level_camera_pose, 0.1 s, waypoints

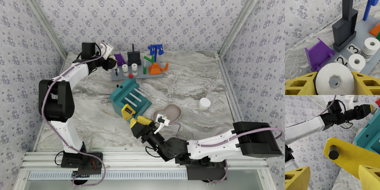R -28 602 233, -68 -10 73, 38 80 47, 57. L -184 684 642, 49 56 66, 77 8 -64, 36. Camera 855, -1 86 50, 100 1 0
R493651308432490573538580547057 L454671411549556566577508436036

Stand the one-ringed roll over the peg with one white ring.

R493650308433490573538580546056 L454672410549557566577508436000
